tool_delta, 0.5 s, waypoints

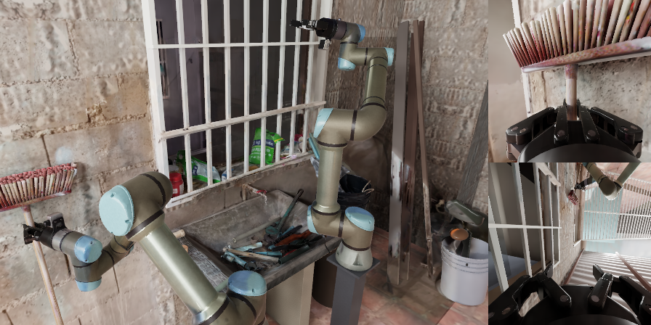R 210 -50 1433, -93 -14 -34, 35 0 -94, 87. L -756 630 995, -89 0 46, 46 7 89, 21. Camera 909, 0 36 93, 100 0 0

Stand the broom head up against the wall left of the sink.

R500500500501500500501 L497501502500500500529
